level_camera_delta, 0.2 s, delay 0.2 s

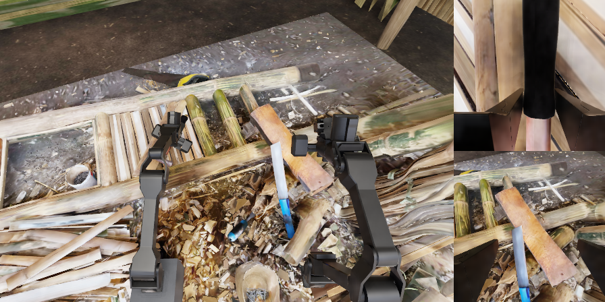R 289 621 462, 1 64 77, 100 -1 0, 86. L -261 977 717, -25 84 48, 87 41 -27, 28. Camera 1100, 1 83 56, 100 -1 0

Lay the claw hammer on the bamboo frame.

R500500500 L499502500500500500472
